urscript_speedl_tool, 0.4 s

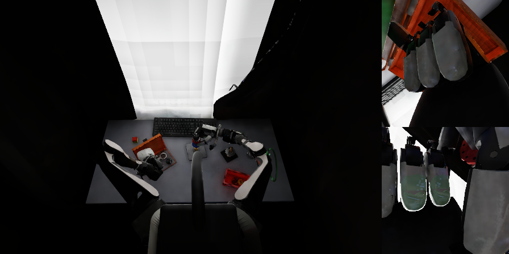R 34 1042 582, -74 -21 -64, 65 0 -76, 21, tips 38 93 75, 40 49 82, 18 74 8, 34 71 -5, 48 69 -18. L -247 1153 491, 33 91 24, -58 -1 81, 17, tips 30 -90 87, 32 -50 93, 16 -73 20, 28 -76 2, 48 -71 -4. Camera 1170, 0 83 55, 100 0 0

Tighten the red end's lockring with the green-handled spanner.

speedl(in_tool([0.000, 0.000, 0.000, 0.00, 0.00, 0.00]), a=5) # right
rq_move(230) # right
set_thumb([0.000, 0.000, 0.000]) # right
set_index([0.000, 0.000, 0.000]) # right
set_middle([0.000, 0.000, 0.000]) # right
set_ring([0.000, 0.000, 0.000]) # right
set_little([0.000, 0.000, 0.000]) # right
speedl(in_tool([-0.034, -0.001, -0.051, 0.04, 0.00, 0.04]), a=5) # left
rq_move(255) # left
set_thumb([0.000, 0.000, 0.000]) # left
set_index([0.000, 0.000, 0.000]) # left
set_middle([0.000, 0.000, 0.000]) # left
set_ring([0.000, 0.000, 0.000]) # left
set_little([0.000, 0.000, 0.000]) # left
